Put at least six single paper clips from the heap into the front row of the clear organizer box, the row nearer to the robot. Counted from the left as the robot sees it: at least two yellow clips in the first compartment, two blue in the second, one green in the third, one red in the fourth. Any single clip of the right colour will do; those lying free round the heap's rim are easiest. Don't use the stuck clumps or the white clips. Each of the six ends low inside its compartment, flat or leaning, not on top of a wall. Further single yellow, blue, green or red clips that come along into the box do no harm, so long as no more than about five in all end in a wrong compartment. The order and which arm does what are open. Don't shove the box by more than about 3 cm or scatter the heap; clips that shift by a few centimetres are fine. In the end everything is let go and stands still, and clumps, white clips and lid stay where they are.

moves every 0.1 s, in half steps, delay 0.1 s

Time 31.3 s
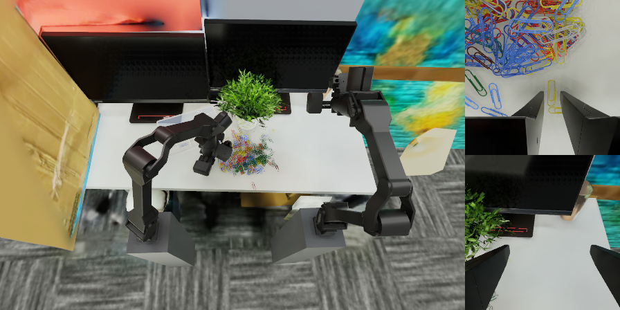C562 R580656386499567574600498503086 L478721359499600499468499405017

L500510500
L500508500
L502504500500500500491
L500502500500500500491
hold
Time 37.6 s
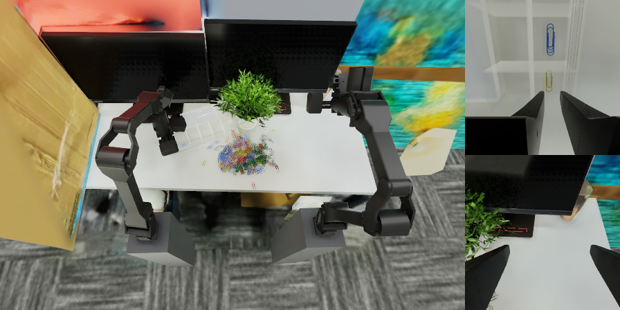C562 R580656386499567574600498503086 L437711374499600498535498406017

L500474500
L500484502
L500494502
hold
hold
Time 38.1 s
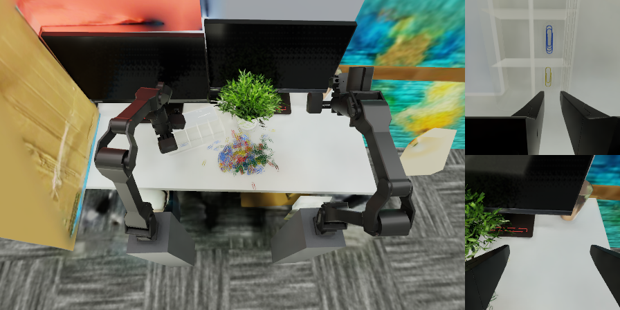C562 R580656386499567574600498503086 L437708374499600498535498406017

hold
L514498507
L549496519500508500500
L592496529500514500500
L632498532500520500500
L659502523500522500500
L668506508500522500500
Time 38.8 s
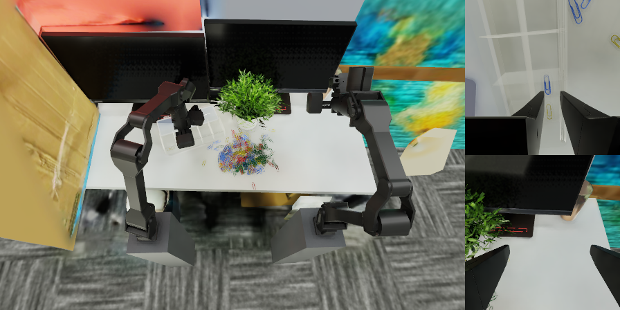C562 R580656386499567574600498503086 L461708380499600499522499402017

L661508491500520500500
L631508482500516500500
L583506483500510500500
L533502492
L506500498
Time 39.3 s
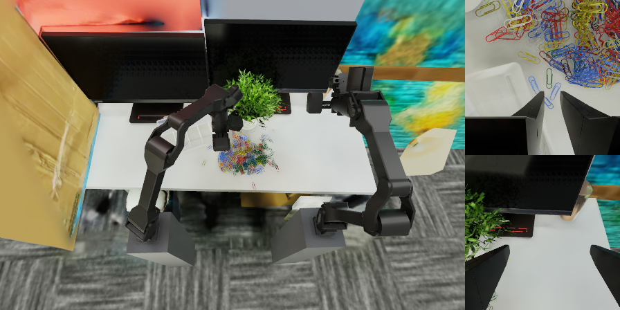C562 R580656386499567574600498503086 L489709377499600499510499401017

hold
hold
hold
L500512500
L500524500
L500532498
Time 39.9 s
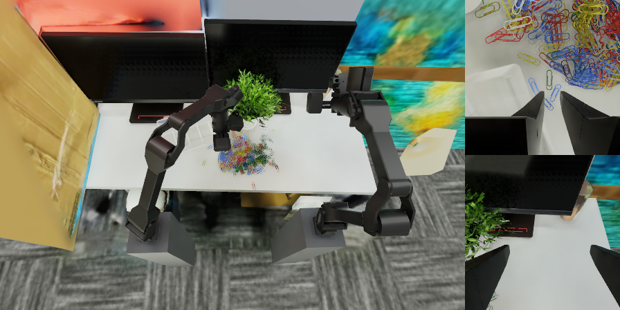C562 R580656386499567574600498503086 L488712378499600499510499401017

L500530500
L500530500
L500530500
L500530498
L500528500500502500500
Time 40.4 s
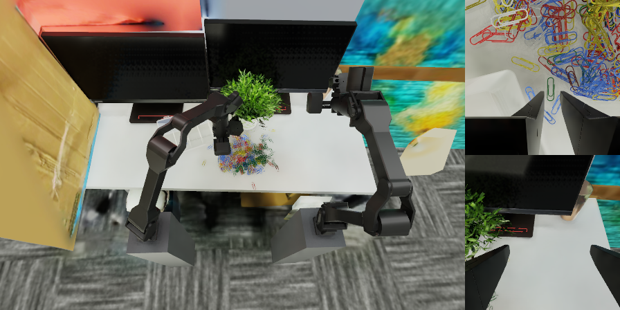C562 R580656386499567574600498503086 L488719377499600498510499401017

L500522500
L500514500
L500508500
L498508500
L500504500500500500491
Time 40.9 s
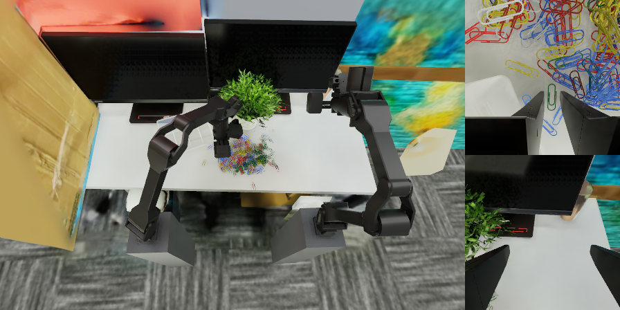C562 R580656386499567574600498503086 L488723377498600498510499401017

L500502500500500500491
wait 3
L500496498
L498490500
L500482500
L502474502
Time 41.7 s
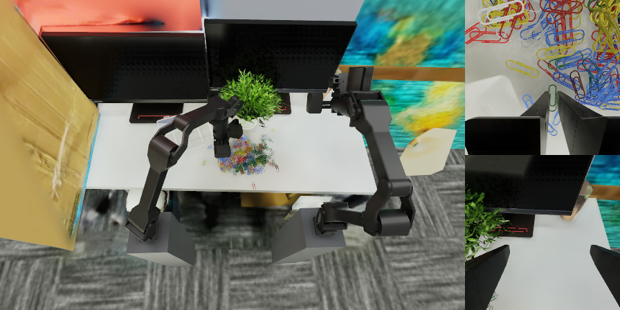C562 R580656386499567574600498503086 L488722377498600498510498401007

L500472502
L500472502
L500472502
L502472500
L500474502
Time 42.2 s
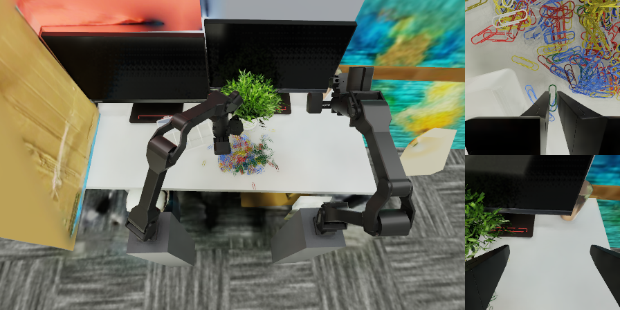C562 R580656386499567574600498503086 L488715377498600498510498401007

L500474500
L500472502
L500470502
L502484502
L502494500
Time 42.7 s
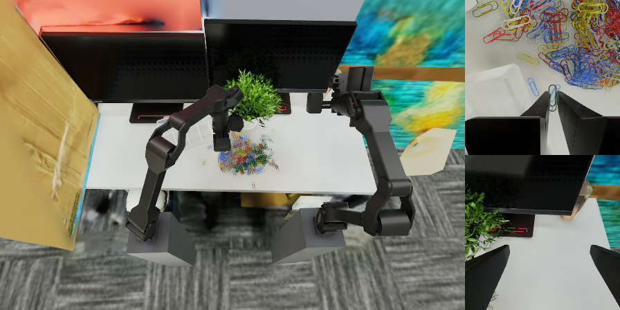C562 R580656386499567574600498503086 L488709377498600498510498401007

hold
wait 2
L467494514500490498500
L394488534500470500500
L337486541500454500500
L358490528502460500500
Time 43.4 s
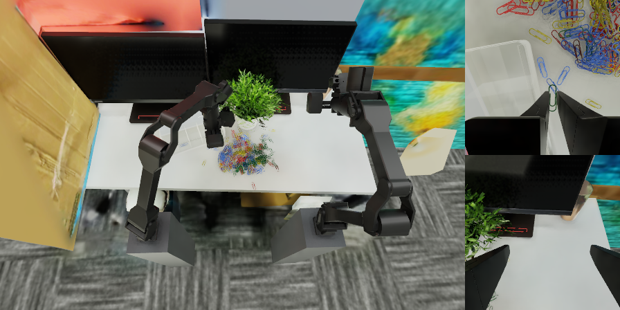C562 R580656386499567574600498503086 L471708382499600497527498404007

L433496510502482500500
L490498499
hold
hold
hold
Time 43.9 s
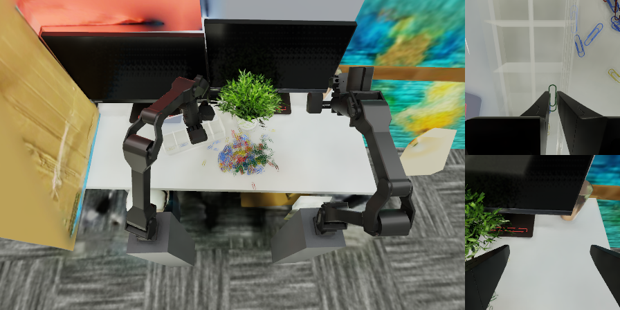C562 R580656386499567574600498503086 L462707383499600499535499406007

hold
L500506502
L498514502
L498522500
L500524498
L500528498
L500528500
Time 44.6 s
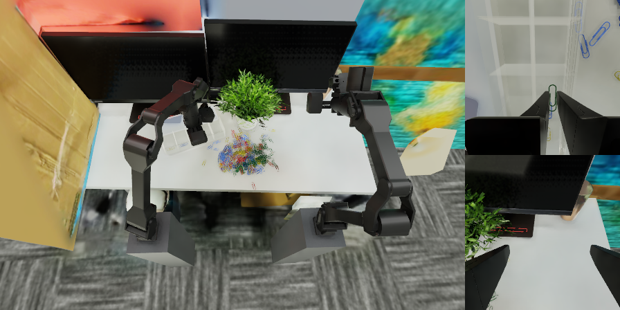C562 R580656386499567574600498503086 L462712384499600499535499406007

L498526500
L498526500
L498520498
L500514498
L498506500500500500511
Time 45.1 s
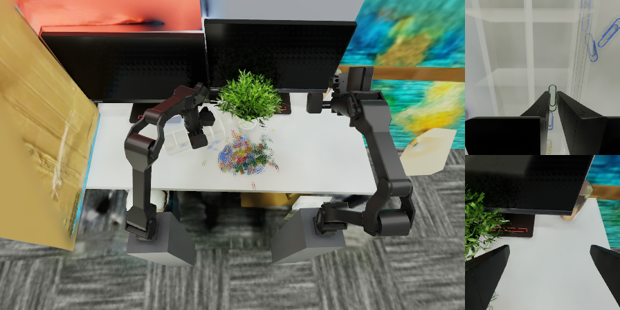C562 R580656386499567574600498503086 L462717383499600499535499406007

L500502500500500500511
L500502498498500500506
hold
hold
hold
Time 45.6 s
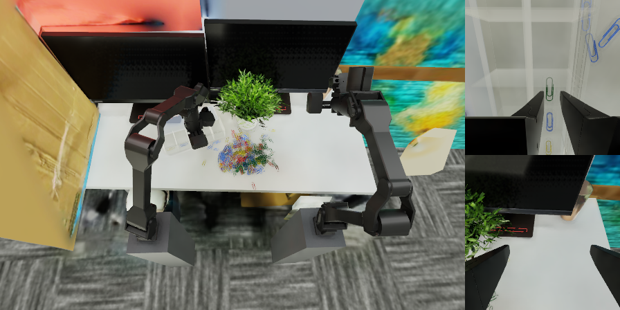C562 R580656386499567574600498503086 L462717383499600498535499406017

L498492500
L500480500
L500474500
L500472500
L500474500
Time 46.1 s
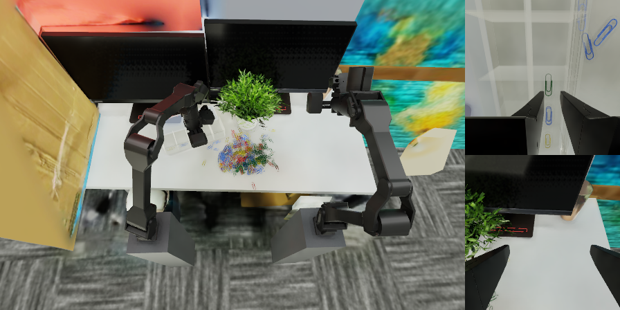C562 R580656386499567574600498503086 L462713383499600498535498406017

L500474500
L500472500
L500472500
L502472502
L500472500
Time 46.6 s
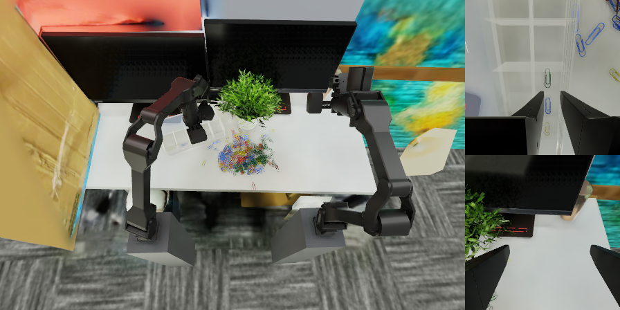C562 R580656386499567574600498503086 L462706384499600498535498406017

L500472500
L500474500
L500484500
L500494500
hold
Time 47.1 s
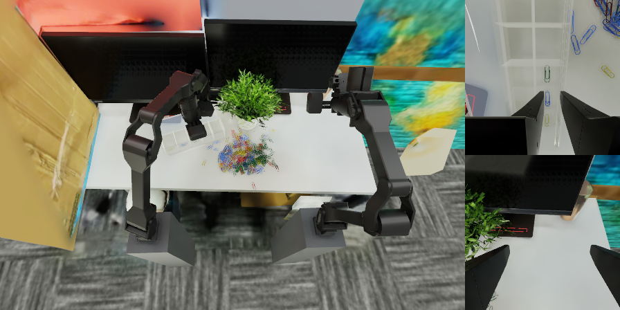C562 R580656386499567574600498503086 L462702384499600498535498406017

hold
L502500498
L506504492500492500500
L511510485500482500500
L515514477500474500500
L518520469500466500500
L520522463500462500500
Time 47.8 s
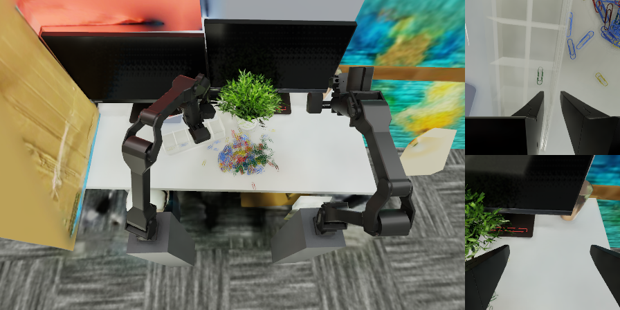C562 R580656386499567574600498503086 L465704379499600498550499413017

L521526457500458500500
L521528453500456500500
L519528451500454500500
L517526453500454500500
L513526453502456500500
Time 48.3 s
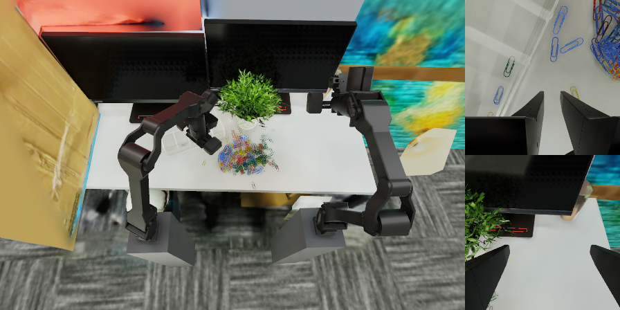C562 R580656386499567574600498503086 L470711368499600498579500438017

L511526455500460500500
L508522460500464500500
L506520466500470500500
L504514474500476500500
L501508482500486500500
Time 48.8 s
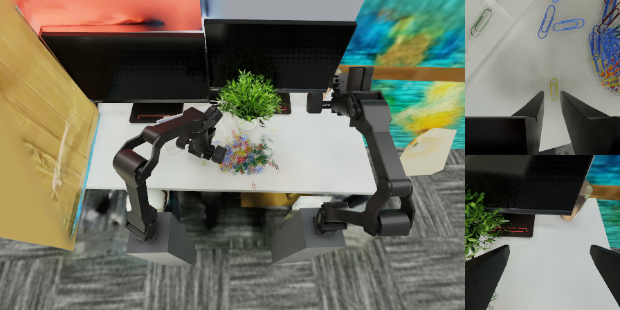C562 R580656386499567574600498503086 L472716358499600499593501464017

L500502494
hold
hold
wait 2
L500510500
L502518498500502500500
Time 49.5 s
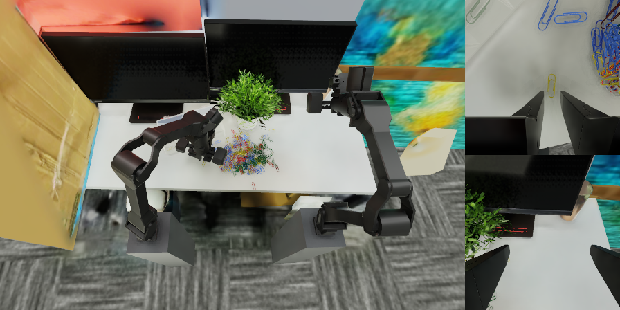C562 R580656386499567574600498503086 L472717358499600499594501466017

L500524498
L500524500500504500500
L498516500
L500512498
L498510498
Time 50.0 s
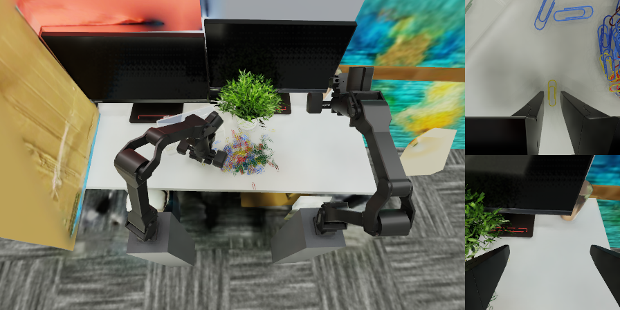C562 R580656386499567574600498503086 L472721357499600499593500464017

L498510500
L500508498
L500504498500500500491
L500502500500500502491
L498504498
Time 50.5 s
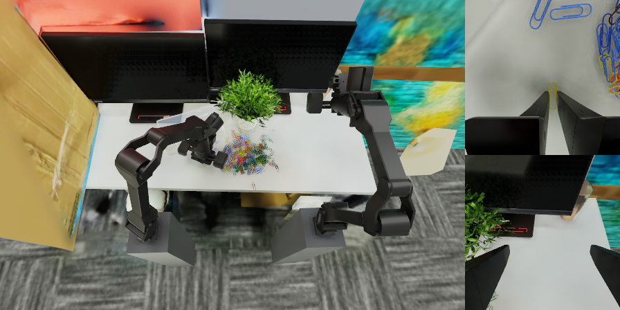C562 R580656386499567574600498503086 L473723357500600499593500464007

hold
hold
L496498500
L498490500
L498484500
L500476500
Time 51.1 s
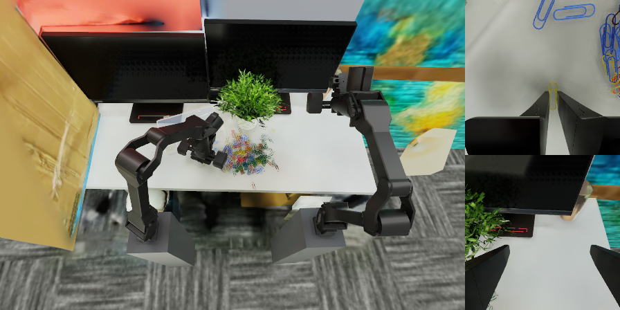C562 R580656386499567574600498503086 L472722357498600499593501464007

L502472500
L502472500
L504472502
L502474500
L502484500
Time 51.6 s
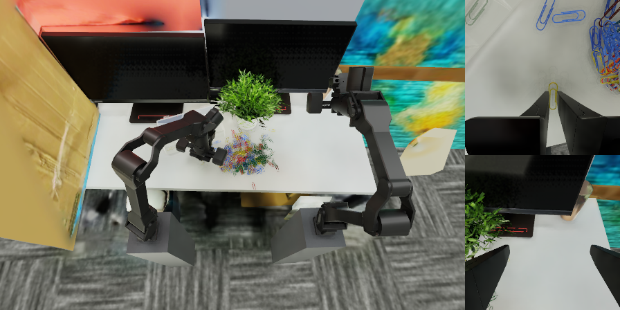C562 R580656386499567574600498503086 L472715357498600499593501464007

L502494498
hold
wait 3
L487494511500490500500
L452480539500466500500
L406464567500440500500
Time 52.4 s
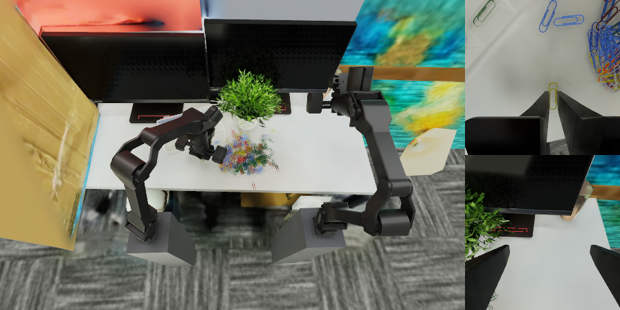C562 R580656386499567574600498503086 L469713360499600499596501472007

L367454576500422500500
L354450568500418500500
L367456546500428500500
L413472523500452500500
L463488508500480500500
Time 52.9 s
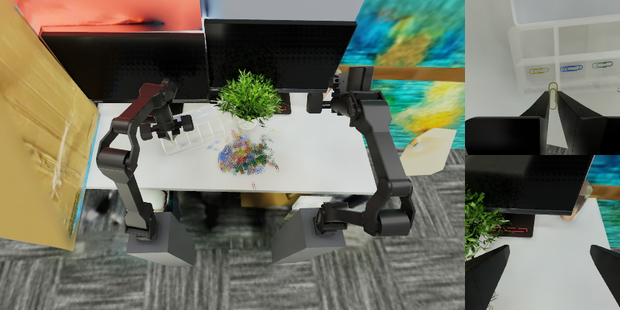C562 R580656386499567574600498503086 L438702374499600498594501533007

L494498502
hold
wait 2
L502512500
L504524500
L504530500
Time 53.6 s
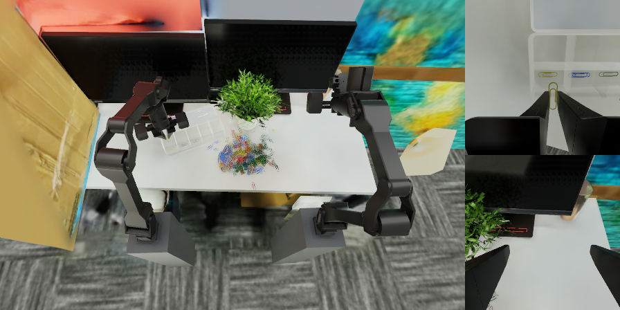C562 R580656386499567574600498503086 L438704375499600498594501535007

L502530500
L500518500
L502520500
L500524500
L500530498
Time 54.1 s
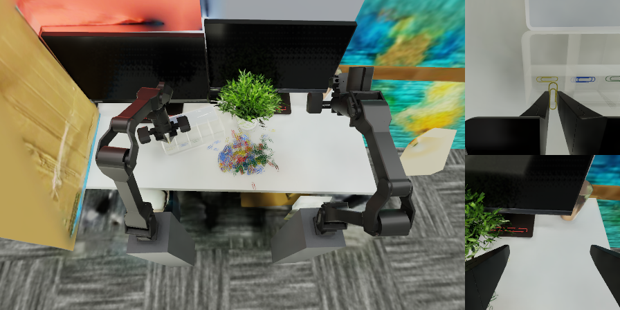C562 R580656386499567574600498503086 L438710375499600498594501534007

L500530500
L500530500
L500530500
L500520498
L502510500
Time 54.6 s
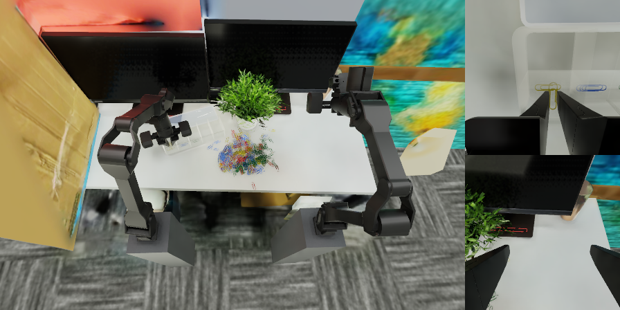C562 R580656386499567574600498503086 L438717374499600498594501534007

L500506500
L500504500500500500510
L500502500500500500510
L500500500500500500506
hold
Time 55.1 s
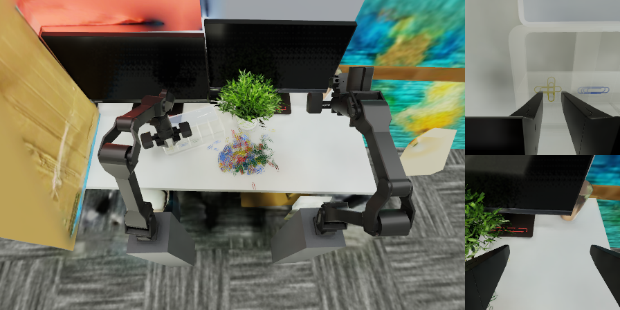C562 R580656386499567574600498503086 L438718374499600498594501534015

hold
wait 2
L500490500
L500480500
L500476502
L500474500
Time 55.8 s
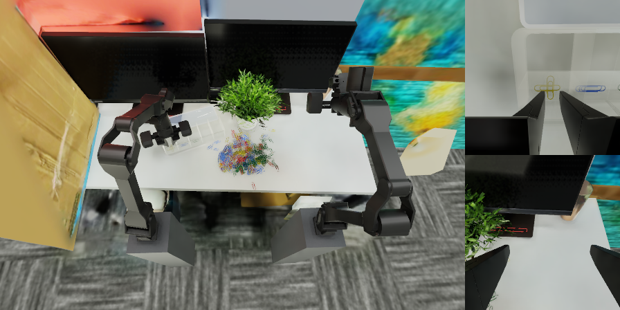C562 R580656386499567574600498503086 L438715374499600498594501534016

L500476500
L500476500
L500474500
L498474500
L500474500
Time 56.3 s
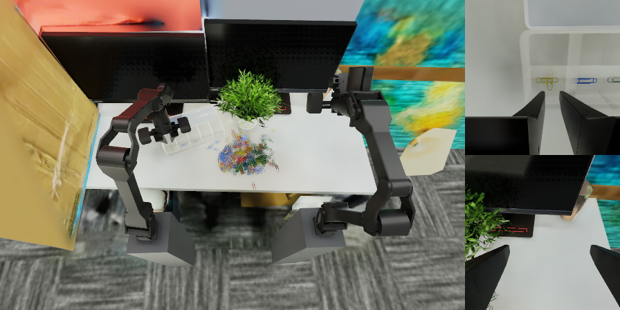C562 R580656386499567574600498503086 L438709375499600498594501534016

L500476500
L500484500
L500494500
hold
hold
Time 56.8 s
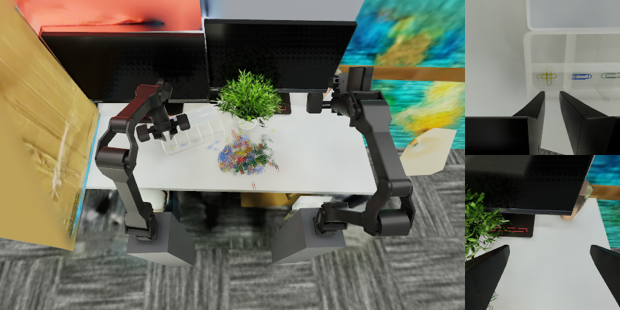C562 R580656386499567574600498503086 L438705375499600498594501534016

L508500500
L530502502
L562506502
L594508499500504500500
L621512493
L641514480500504500500
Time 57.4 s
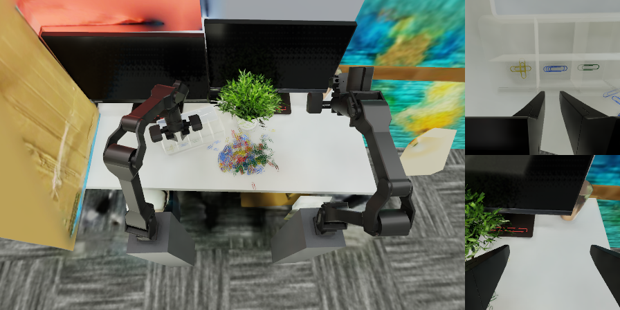C562 R580656386499567574600498503086 L455707374499600498595502532016

L654516463500504500500
L663518445500506500500
L662520427500506500500
L655520411500506500500
L642520400
